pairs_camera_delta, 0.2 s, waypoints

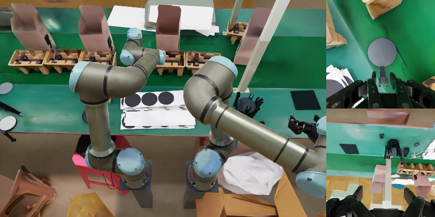R 546 35 898, 5 -43 90, -100 1 6, 88. L -165 -223 1442, -6 52 85, 52 -71 47, 34. Camera 1197, -1 -53 -85

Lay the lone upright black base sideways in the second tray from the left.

R: position x=+0 y=+0 z=+0 rotation rx=+0.1 ry=-0.1 rz=+0.0 | L: position x=+1 y=+6 z=+7 rotation rx=+5.2 ry=-7.7 rz=+4.8 grip=-1
